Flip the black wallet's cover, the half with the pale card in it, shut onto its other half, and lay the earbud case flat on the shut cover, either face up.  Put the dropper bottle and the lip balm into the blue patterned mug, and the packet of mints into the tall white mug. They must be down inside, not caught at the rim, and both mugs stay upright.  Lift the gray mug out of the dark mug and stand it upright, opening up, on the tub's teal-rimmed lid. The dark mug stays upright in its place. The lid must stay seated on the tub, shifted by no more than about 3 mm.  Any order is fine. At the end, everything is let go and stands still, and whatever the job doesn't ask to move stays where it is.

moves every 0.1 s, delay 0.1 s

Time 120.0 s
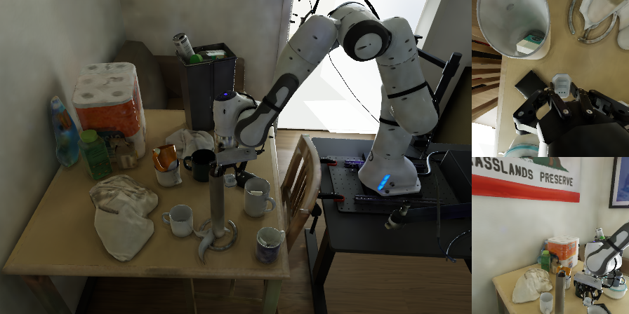C542 R509737482506599491403503474046e592593488

R537492520501500504490
R533496524501499504490
R527500526501499504490
R523503527501500504490
R517502521501500503490
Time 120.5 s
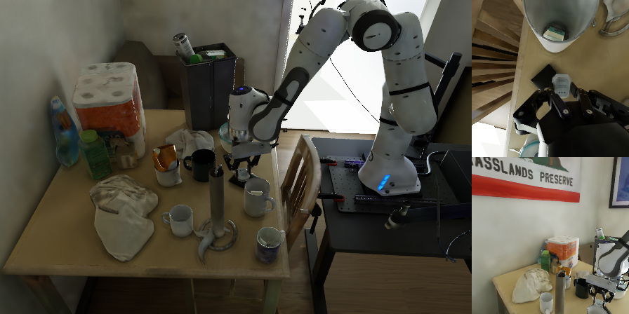C542 R520738491505599491404503474046e597588490

R510506513501500503490
R505509506501500504490
R502511503501500504490
R501513502501499504490
R500514502501499503490
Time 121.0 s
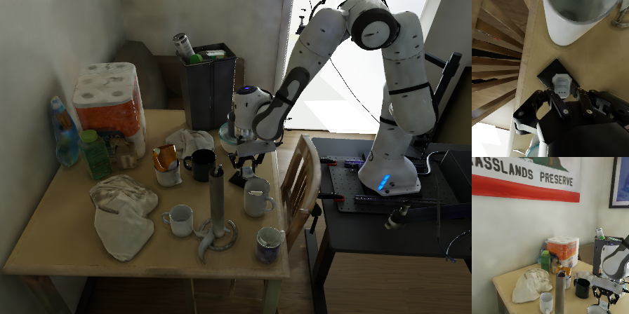C542 R523740494505599491403503474046e597588492

R499514501501500503490
R498514501500500503490
R497514500500500503490
R496512500500500503490
R495509501501500504490
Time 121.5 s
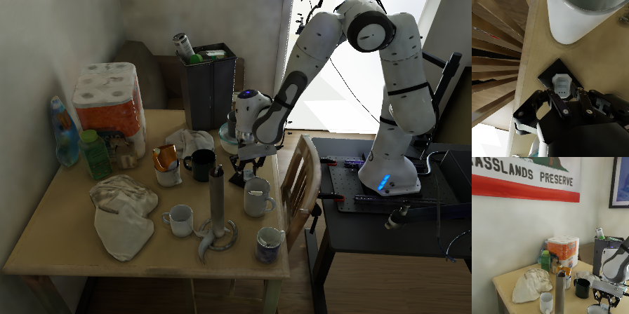C542 R524744494506599491403503474046e595590492

R494506500501500504490
R494504500501499504490
R495503500501499503490
R495503500501500503490
R497503500
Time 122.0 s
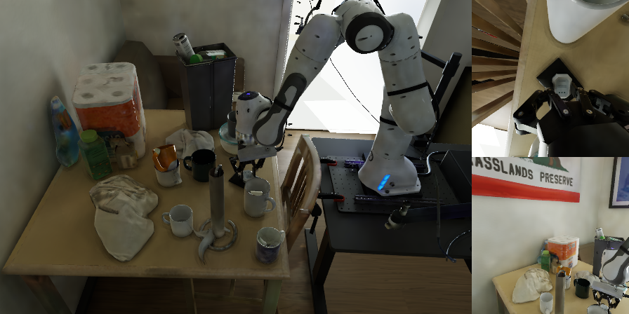C542 R523745494504600491403501474046e594591492

R498503500
hold
hold
hold
hold
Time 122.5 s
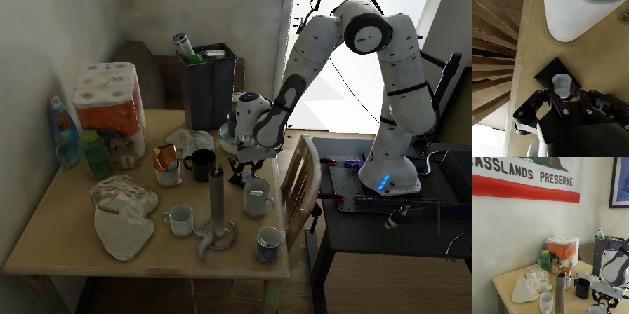C542 R522746494502600492403500474046e593591492

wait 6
R502499500500500500540
R502499500500500500540
R502499500500500500540
R501499500500500500535
R499498500500500500525
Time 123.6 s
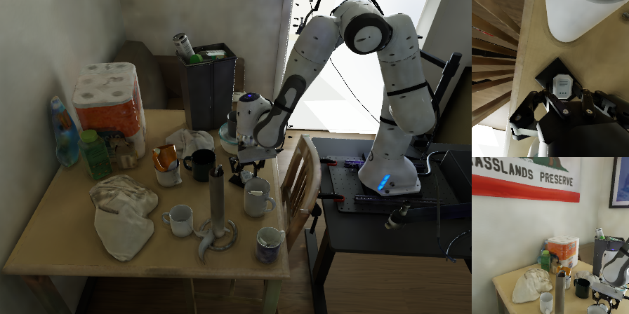C542 R523746494503600492403500474072e593591492

R499498500500500500516
R499498500500500500507
R499498500
R499498500
R499498500
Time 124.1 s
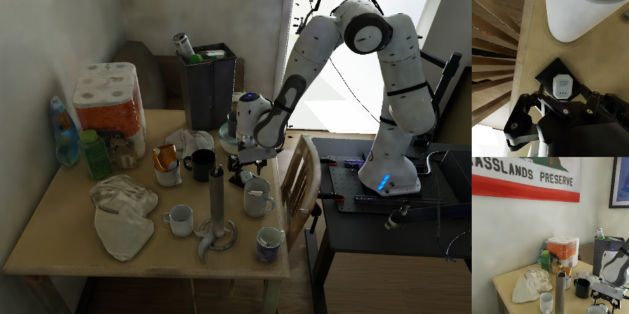C542 R523746494502600492403500474088e593591492

hold
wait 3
R501490500
R501480500
R502463499
R505450498
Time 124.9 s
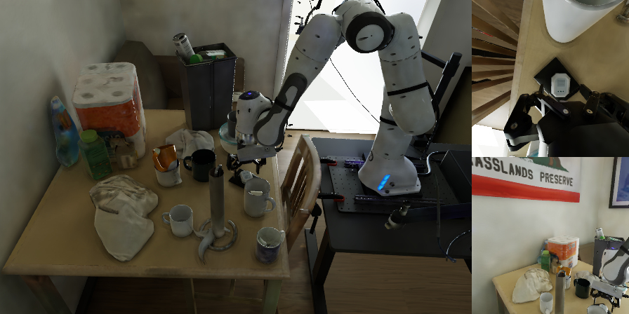C542 R522742494501600492403499474088e597589492

R510441491
R516437485
R521437477
R525438471
R526440468
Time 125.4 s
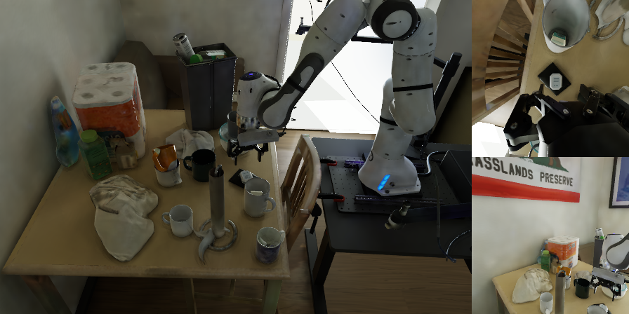C542 R523721489502600491403499474088e612580491

R526442468
R523452473
R520460477
R514477486
R510489492
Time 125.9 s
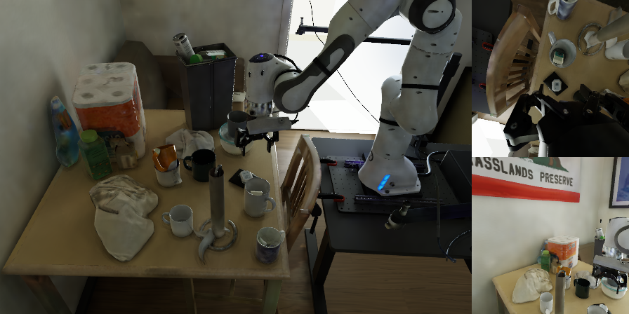C542 R529702479501600492403499474088e627574489

R507498496
R505502497
R503502497
R502501497
R502501497
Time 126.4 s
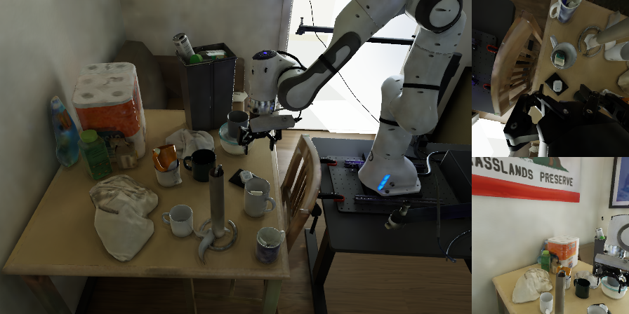C542 R531702479502600492403500474088e630573489

R501500498
hold
hold
hold
hold
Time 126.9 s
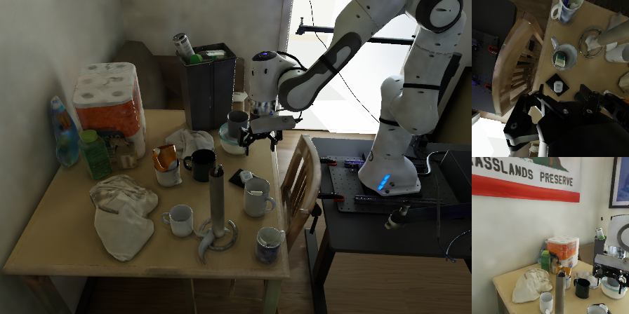C542 R531702478503600492403500474088e630573489

hold
hold
hold
hold
hold
